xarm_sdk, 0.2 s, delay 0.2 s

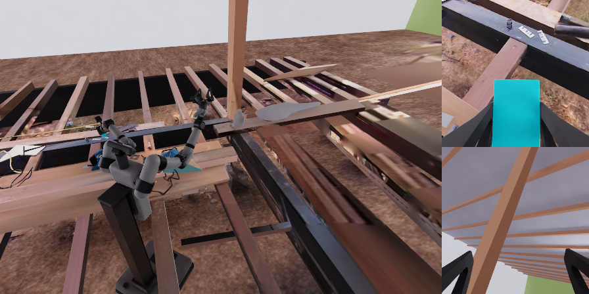R 686 -168 695, 57 15 81, -16 -94 28, 89. L 417 684 279, 23 77 -60, 96 -28 2, 42. Base. Camera -642 -938 1321, 73 35 -59, 44 -90 0
right.set_servo_cartesian([686.4, -167.9, 694.8, 19.4, -31.1, 160.0])
right.set_gripper_position(842)
left.set_servo_cartesian([416.6, 683.9, 278.6, 178.6, -53.4, 75.1])
left.set_gripper_position(395)
base.move(0.0, 0.0, 0.0)

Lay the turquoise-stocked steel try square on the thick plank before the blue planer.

right.set_servo_cartesian([686.4, -167.9, 694.8, 19.4, -31.2, 160.0])
left.set_servo_cartesian([377.5, 714.8, 283.6, 178.3, -56.5, 74.9])
left.set_gripper_position(0)
